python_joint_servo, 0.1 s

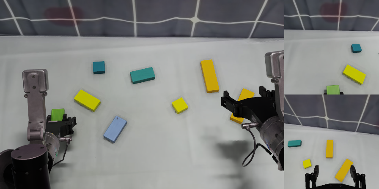R joints -7 17 -1 -125 25 62 -7, 462 -219 159, 79 14 -60, 16 -99 -2, 71. L joints 6 12 14 -111 -38 53 40, 450 195 45, 69 5 -72, 8 -100 0, 29. Camera 117 -6 852, 45 0 -90, 1 -100 0
right.servo_j([-0.118, 0.302, -0.016, -2.182, 0.441, 1.086, -0.130])
right.gripper.move(0.071)
left.servo_j([0.099, 0.202, 0.253, -1.940, -0.668, 0.925, 0.694])
left.gripper.move(0.029)

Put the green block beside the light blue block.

left.servo_j([0.099, 0.202, 0.250, -1.943, -0.670, 0.924, 0.691])
left.gripper.move(0.017)
